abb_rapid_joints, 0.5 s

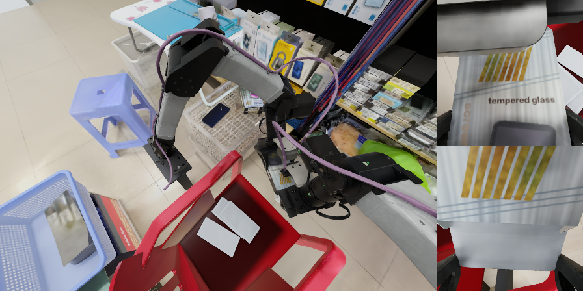R joints 62 126 110 -75 -1 -3, 198 -28 559, -3 -1 -100, 90 -43 -2, 75. L joints -34 116 81 -49 47 83, 254 82 558, -35 -65 -68, -88 48 -1, 80. Camera -20 62 1044, 30 36 -88, 76 -65 0
T_ROB_R: MoveAbsJ [61.7,126.4,110.0,-75.2,-1.1,-3.1], vmax, fine, tool0;
T_ROB_R: g_MoveTo 75.3;
T_ROB_L: MoveAbsJ [-33.7,115.8,80.7,-49.3,47.2,82.7], vmax, fine, tool0;
T_ROB_L: g_MoveTo 80.5;

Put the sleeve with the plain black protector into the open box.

T_ROB_R: MoveAbsJ [61.9,132.1,119.1,-80.0,-0.6,-2.9], vmax, fine, tool0;
T_ROB_R: g_MoveTo 71.1;
T_ROB_L: g_MoveTo 76.1;
